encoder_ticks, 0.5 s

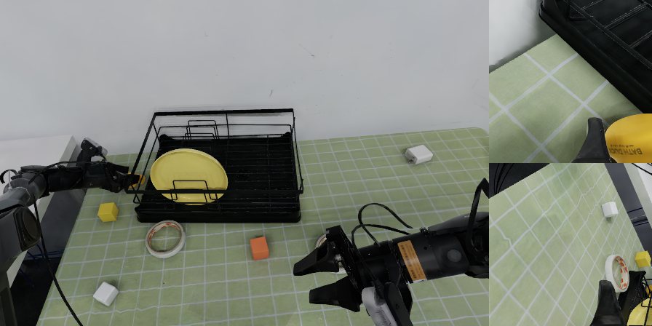R joints 21 91 -31 -90 -56 -24, 199 -35 197, 0 87 -50, 48 44 76, 46. L joints 26 160 -124 -68 62 101, 576 377 42, 53 -62 -58, -70 -70 12, 53. Camera 25 38 651, 68 3 -73, -2 -100 -6
2281,3089,1694,1025,1416,1776,46,2340,3872,640,1276,2756,3195,53

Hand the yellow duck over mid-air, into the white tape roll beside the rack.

2281,3089,1694,1025,1416,1776,46,2326,3905,615,1272,2739,3182,53
